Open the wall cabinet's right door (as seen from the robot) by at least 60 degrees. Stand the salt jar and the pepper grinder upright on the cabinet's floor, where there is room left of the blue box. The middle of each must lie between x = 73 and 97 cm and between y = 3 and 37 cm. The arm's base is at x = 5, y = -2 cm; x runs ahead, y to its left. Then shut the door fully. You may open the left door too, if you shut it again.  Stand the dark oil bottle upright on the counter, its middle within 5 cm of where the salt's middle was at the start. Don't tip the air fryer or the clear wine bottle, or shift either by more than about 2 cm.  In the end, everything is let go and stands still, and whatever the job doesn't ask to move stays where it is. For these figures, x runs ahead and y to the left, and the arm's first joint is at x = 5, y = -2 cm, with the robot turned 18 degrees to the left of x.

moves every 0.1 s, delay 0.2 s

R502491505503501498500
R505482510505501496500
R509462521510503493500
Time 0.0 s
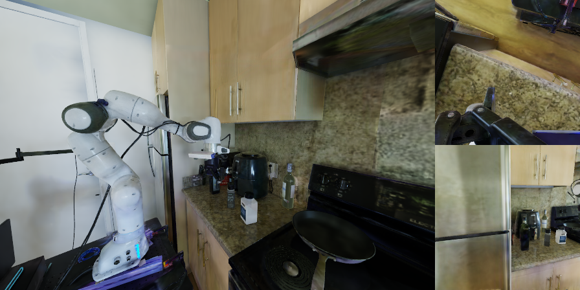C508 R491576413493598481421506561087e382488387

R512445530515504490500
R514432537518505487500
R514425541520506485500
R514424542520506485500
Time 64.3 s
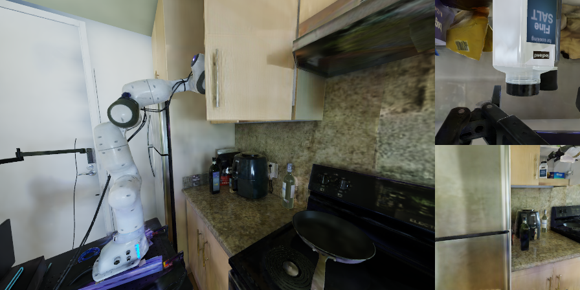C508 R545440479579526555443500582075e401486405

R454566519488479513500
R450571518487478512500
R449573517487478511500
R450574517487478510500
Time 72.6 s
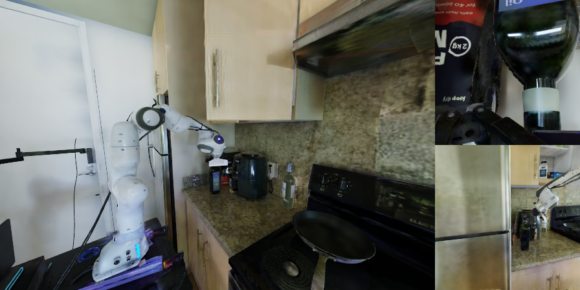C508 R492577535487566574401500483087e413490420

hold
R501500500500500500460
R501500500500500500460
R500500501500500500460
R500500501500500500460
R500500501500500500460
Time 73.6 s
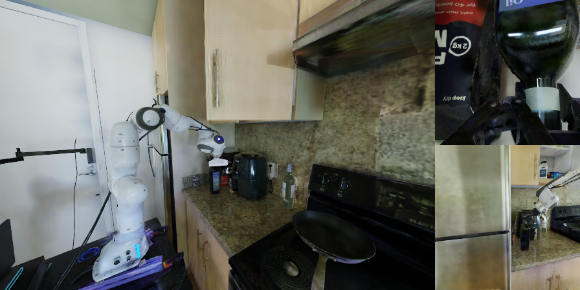C508 R492576535487566574401500483032e413490420

R500501501499500500469
R500501501499500500469
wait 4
R500495501
R500488501
R500477501
R501467501
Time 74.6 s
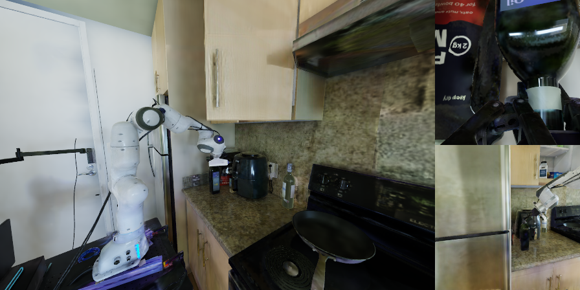C508 R492576535487566574401500483030e413490420

R501462501
R501456501
R501457503504501500490
R502459504505501500490
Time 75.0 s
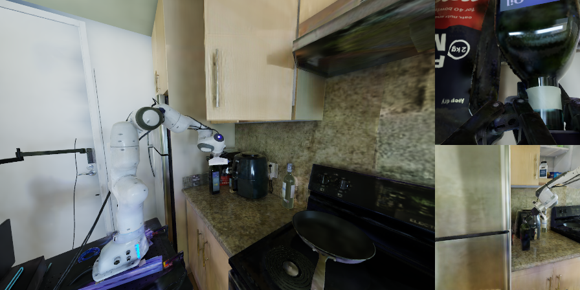C508 R491576534486569571402499482030e413489419

R502464504505501500490
R502467504505500500490
R502469504505500500490
R503469504505500500490
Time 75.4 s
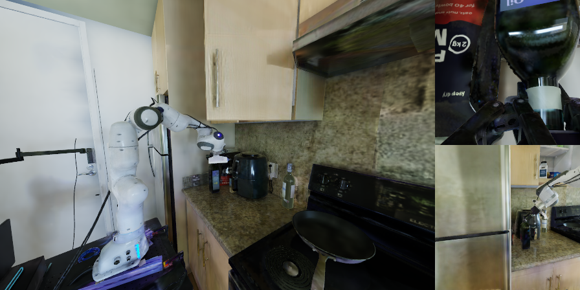C508 R491573534487569571402499483030e412489418

R503471503504501500490
R503478501503501500490
R502488500
R501498499
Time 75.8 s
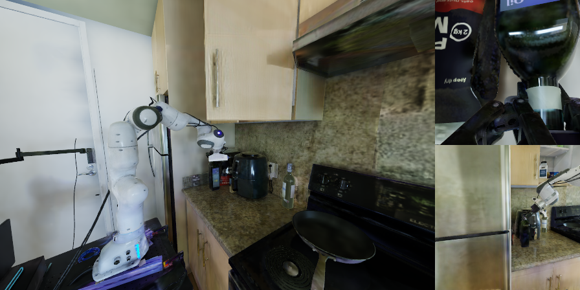C508 R491567535487567573402500483030e411489417

R501505500
R501507500
R500507501
R500506501
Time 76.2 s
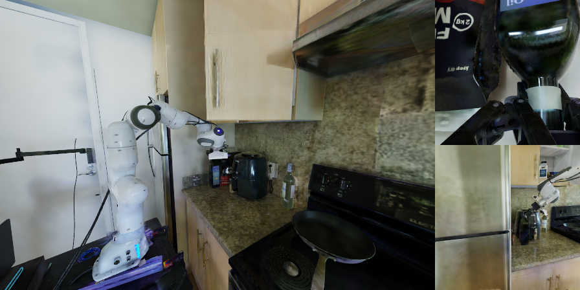C508 R492564535487566574401500483030e410488416

R500504501
R500502501
hold
hold
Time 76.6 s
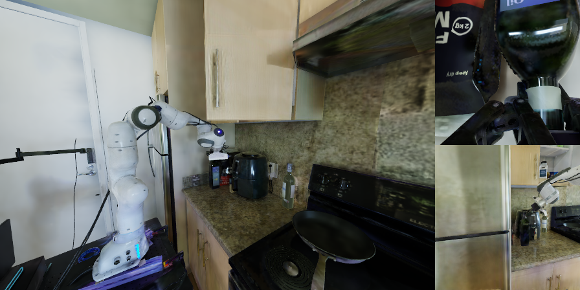C508 R492565535487567573401499483030e411488416

hold
R503499494501502499490
R507499488501503499490
R513499476501507499490
R517498465501509499490
R519497456501512499490
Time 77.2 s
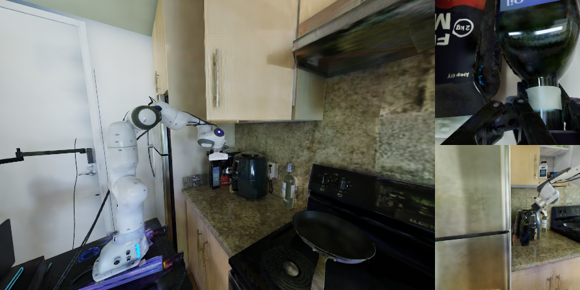C508 R493566534487567573401499484030e411488416

R519496451501513500490
R514495457501511500490
R513496457501511500490
R513496457501512500490
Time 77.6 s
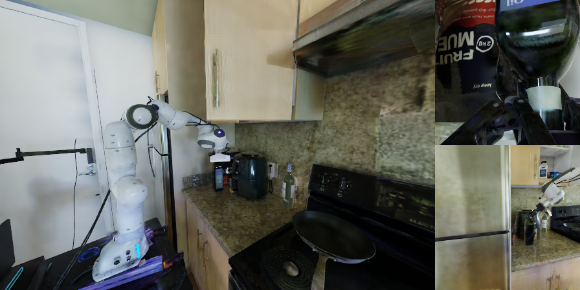C508 R500566523495567574400500494030e409487412

R512497463501511500490
R513497460501512500490
R515497458501512500490
R513496463501511500490
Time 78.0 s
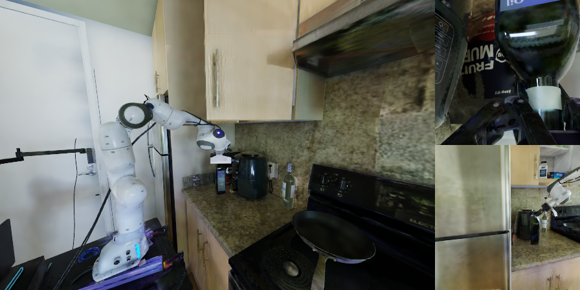C508 R505566512502567574400499504030e406487407

R515496461501511499490
R516496459501512499490
R513496465501511499490
R515496463500512500490
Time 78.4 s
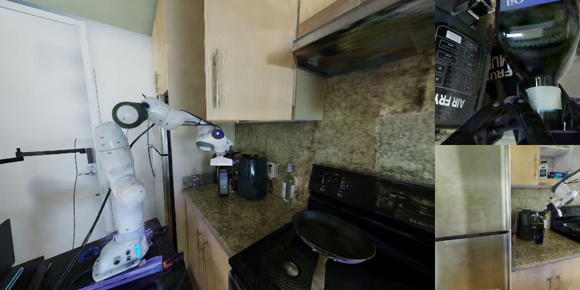C508 R510567503509567574401499513030e404486404

R516496461500512500490
R513496467500510499490
R515496464500511499490
R517497461500512499490
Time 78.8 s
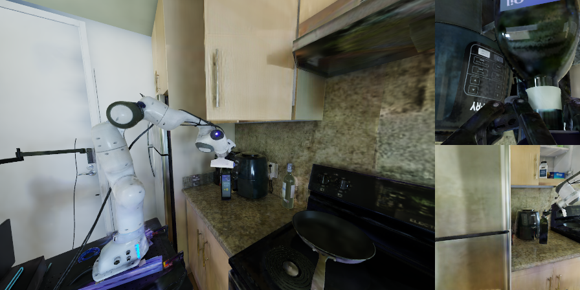C508 R517567491518567572403499525030e402486401

R514496467500510499490
R516496464500511499490
R518496462500512499490
R514496469500510499490
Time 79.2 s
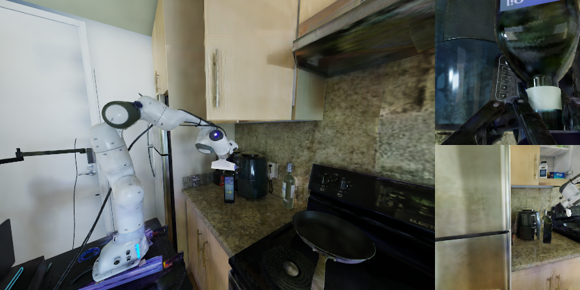C508 R522567482525567570406499534030e401486399

R516496467500511499490
R519496465500512499490
R515496471499510499490
R518496468499511499490
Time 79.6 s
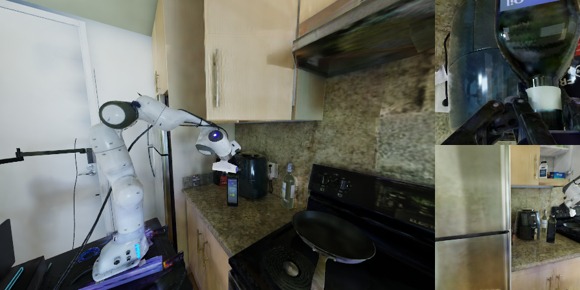C508 R528567472533566567411498545030e400486398

R520497465499513499490
R516497472499510499490
R519498469499511499490
R523499467499512499490
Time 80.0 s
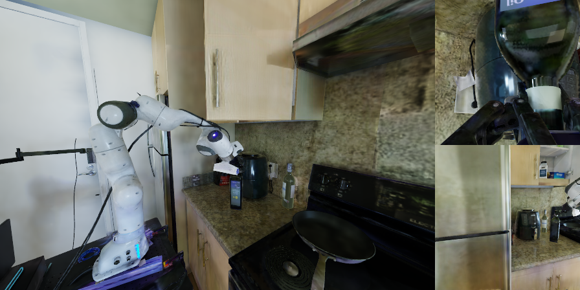C508 R534566463540566563416498555030e400486398

R519500474499510499490
R523500471499511499490
R527500470499512499490
R524498477499510498490
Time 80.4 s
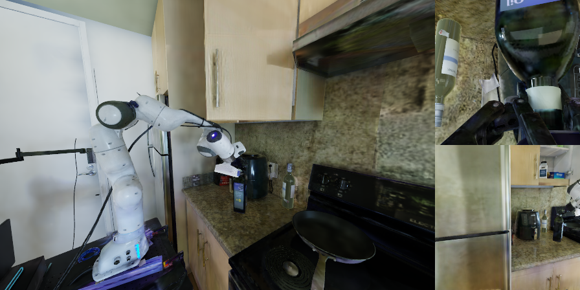C508 R539567454546566559422498563030e401486397

R525502478499510498490
R524504481499510498490
R521504486499508498490
R517508490499505498490
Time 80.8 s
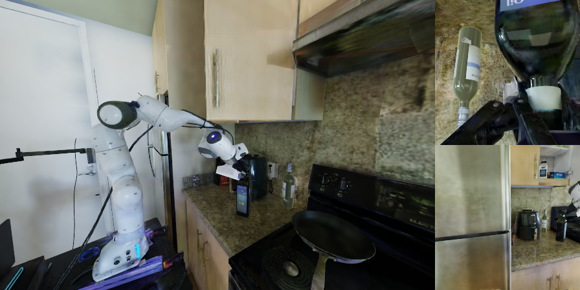C508 R543568447551567554428498570030e402486398

R514510493499503498490
R512507496499502497490
R511507496498501497490
R510505497497500496490
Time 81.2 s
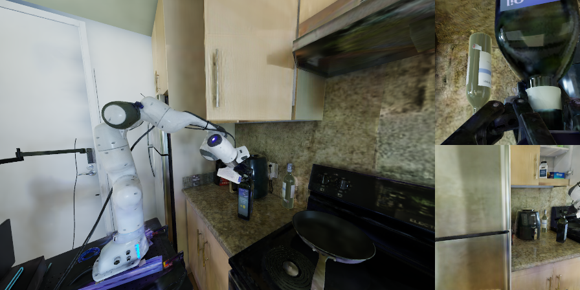C508 R546572444553567552433496574030e405486400

R509505498497500496490
R509502498497500496490
R508503498498500496490
R508503499498499496490
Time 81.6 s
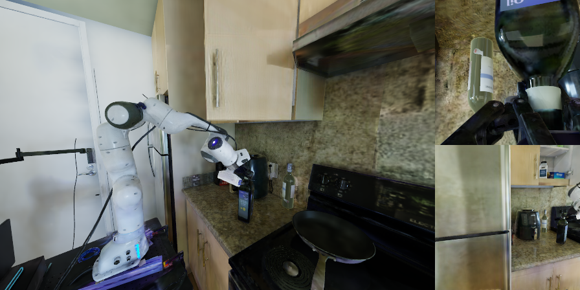C508 R546574444553567552433496574030e407487401

R508504499498499496490
R508503499497499496490
R507502499497499496490
R507502499497499496490
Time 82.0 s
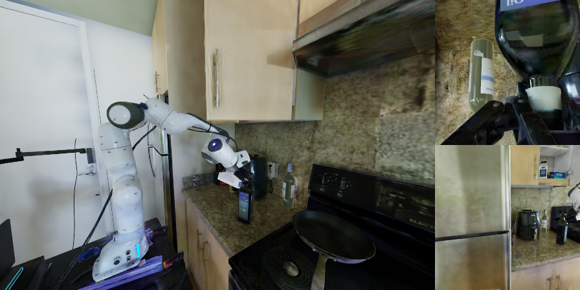C508 R546576444553567552434495575030e408487401

R507502498497499496490
R507502498497499497490
R507502498496499497490
R507502498496500497490
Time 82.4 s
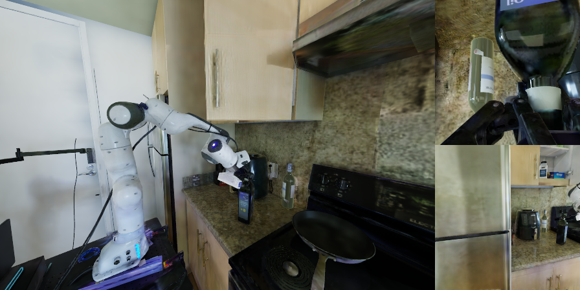C508 R547576444554566552433496574030e408487402

R506502497497500498490
R504502496
R502502495
R501502494
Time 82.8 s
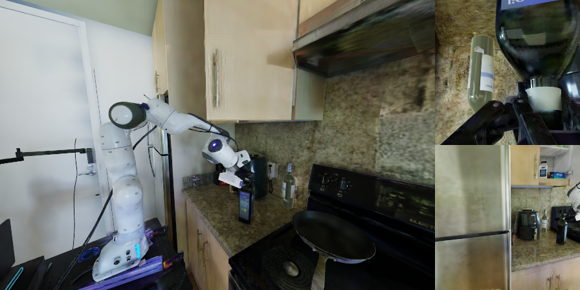C508 R548576445555566551433498574030e409487402

R500502495
R500502497
R499502498
R499502498
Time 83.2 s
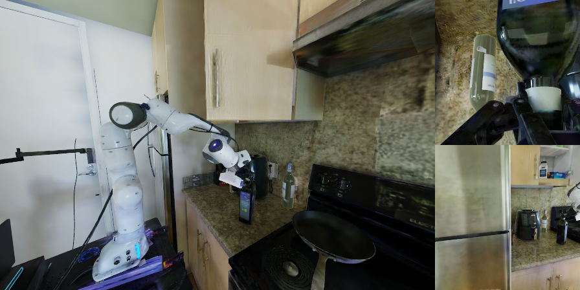C508 R549576444555566551433499574030e409487402

R499502498
R499502498
R499502498
R499502498
R499502498
R499502498
R499502498
R499502498
R496502496501500499490
R493502493502500497490
R490502491503500496490
R487502489504500496490
R488502491503500497539
R489502494502499498539
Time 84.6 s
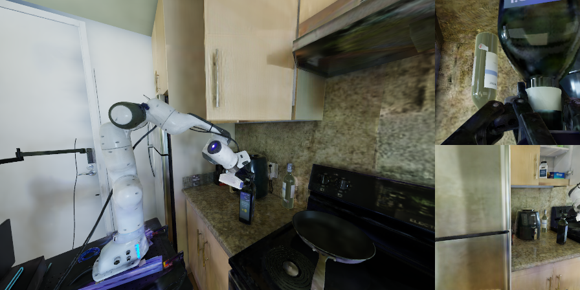C508 R548576443557564552433500574030e409487402

R491503496501499499539
R489504502502499501531
R488505507503499502521
R487505509504499502512
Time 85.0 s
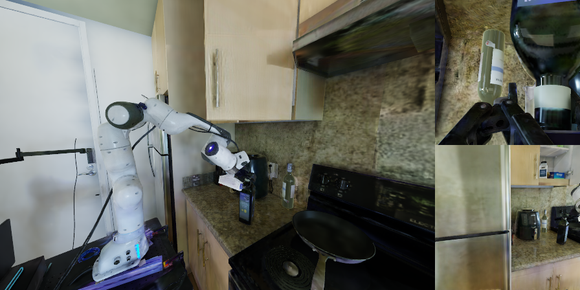C508 R548575439560562550434503575052e408487401

R488504509504499502500
R490502509503499502500
R493500509502498501500
R496499508
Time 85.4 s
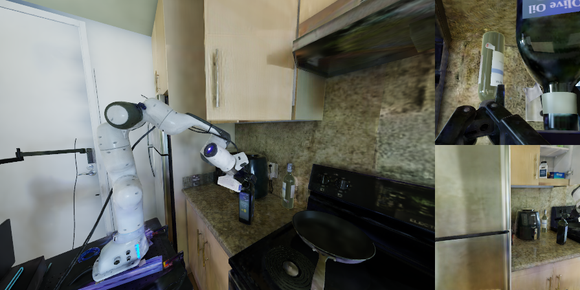C508 R547577438560562551434502575069e407487400

R498499506
R500500503
hold
hold
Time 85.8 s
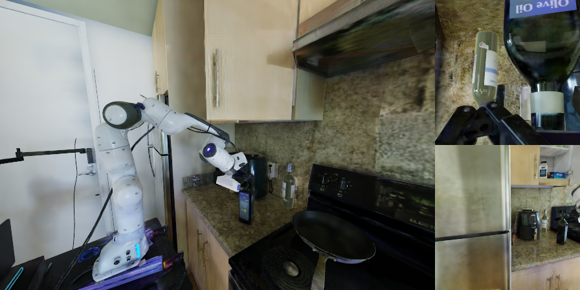C508 R545576440559562553433501574069e406486399

R494501492
R486501485501501501500
R470499470501502500500
R457497456
R448485446503501496500
